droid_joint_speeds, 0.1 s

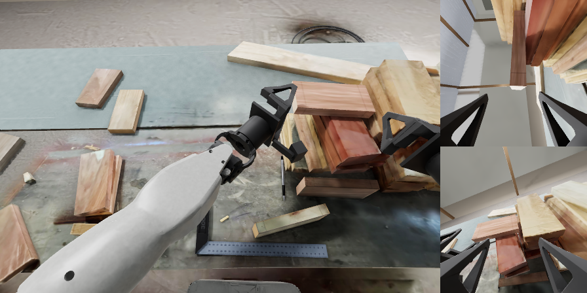R joints 30 -18 3 126 -39 -17 -22, 456 -246 282, 94 0 -34, -11 -95 -31, 89. L joints 8 25 -45 -90 -70 -1 -11, 556 -54 223, 74 -67 -1, 2 4 -100, 89. Camera 219 67 613, 49 5 -87, 4 -100 -4

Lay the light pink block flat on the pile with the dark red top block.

[0.00, 0.00, 0.00, 0.00, 0.00, 0.00, 0.00, 0.01, -0.06, 0.15, 0.05, -0.13, 0.03, -0.02, -0.01, 0.00]
